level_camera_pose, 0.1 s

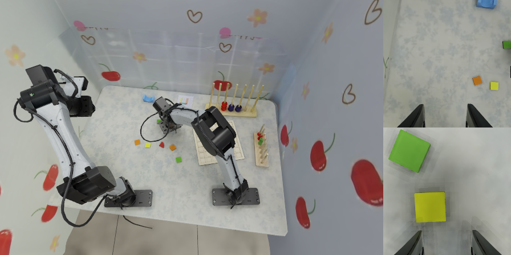R -120 890 513, -17 94 29, 87 1 49, 39. L -383 590 422, -1 86 51, 100 0 2, 34. Camera 914, -1 87 50, 100 1 0
R470722378483594529587501549039 L404647355499586551600500502034

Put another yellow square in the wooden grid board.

R466717382478592534586502551038 L404647355498586551600501502033
